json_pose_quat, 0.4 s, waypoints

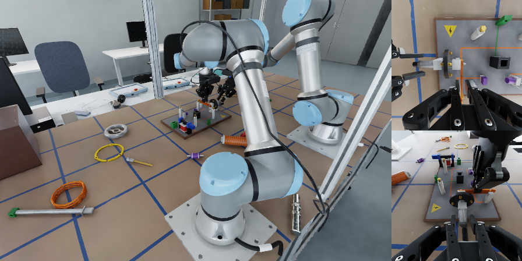R 569 -201 78, -2 71 -71, 100 2 -1, 35. L 613 -105 83, -1 0 -100, -3 100 0, 17. Camera -235 641 579, 66 -52 -54, -63 -78 -1
{"right": {"position": [0.569, -0.201, 0.078], "rotation": [0.275, -0.647, -0.660, -0.266], "gripper": 0.035}, "left": {"position": [0.613, -0.105, 0.083], "rotation": [0.003, 0.013, -1.000, -0.001], "gripper": 0.017}}

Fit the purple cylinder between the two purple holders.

{"right": {"position": [0.571, -0.221, 0.098], "rotation": [0.273, -0.646, -0.661, -0.267]}, "left": {"position": [0.613, -0.105, 0.112], "rotation": [0.001, 0.014, -1.000, 0.001], "gripper": 0.018}}
